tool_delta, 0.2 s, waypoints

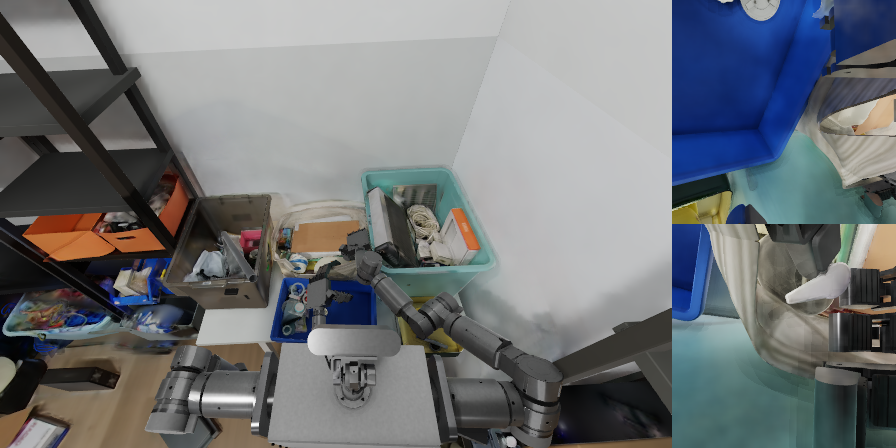R 73 1052 733, 16 99 -6, -41 1 -91, 9, tips -61 -81 123, -62 -99 124, -34 -104 111, -6 -90 64. L -13 1027 552, 77 60 21, -36 15 92, 124, tips -62 51 146, -99 198 124, -69 212 123, -11 105 32. Camera 1214, -2 75 66, 100 3 0

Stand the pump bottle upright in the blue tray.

R499501498502500499498t500501501i500499501m500500499r500500500 L500500500500500500499t500501500i499501499m499502499
